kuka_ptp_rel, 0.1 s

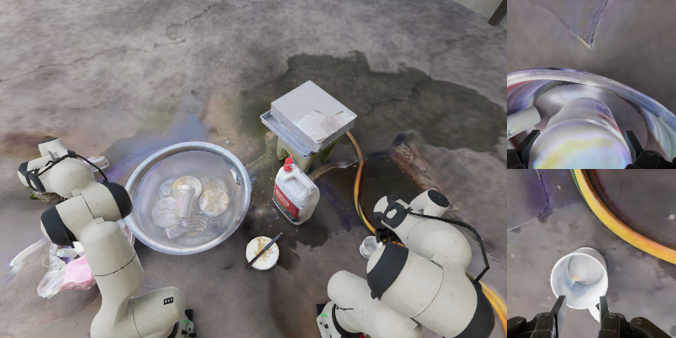R joints -38 -18 -2 -162 4 138 -36, 265 -529 140, -3 11 -99, -12 -99 -10, 36. L joints 18 39 23 -89 -2 99 3, 432 714 129, -46 -10 -88, 55 -81 -20, 83. Camera -110 9 1282, 55 -2 -84, -4 -100 0

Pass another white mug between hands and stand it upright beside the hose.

R: PTP_REL {A1 0.67, A2 -0.65, A3 -0.04, A4 0.01, A5 0.53, A6 -0.98, A7 0.40}
R: GRIP(36.4)
L: PTP_REL {A1 -0.04, A2 -0.38, A3 0.05, A4 0.22, A5 0.11, A6 -0.56, A7 0.00}
L: GRIP(42.8)
